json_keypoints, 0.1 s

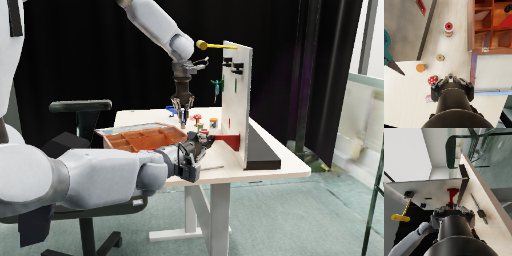R 554 180 82, 68 73 -2, -5 2 -100, 14. L 512 543 26, 1 0 -100, -96 -28 -1, 17. Camera 350 -734 406, 15 94 -30, 99 -15 0
{"right": {"points": [471.7, 92.2, 84.2, 554.6, 179.3, 98.6, 552.9, 180.0, 65.1]}, "left": {"points": [511.2, 542.7, 145.6, 494.9, 537.8, 25.4, 530.1, 547.9, 25.8]}}

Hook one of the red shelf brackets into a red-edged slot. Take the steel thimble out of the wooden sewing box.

{"right": {"points": [470.8, 91.7, 77.1, 553.3, 179.1, 83.8, 552.2, 179.4, 63.9]}, "left": {"points": [511.5, 542.7, 145.7, 501.5, 539.7, 25.6, 523.7, 546.0, 25.8]}}
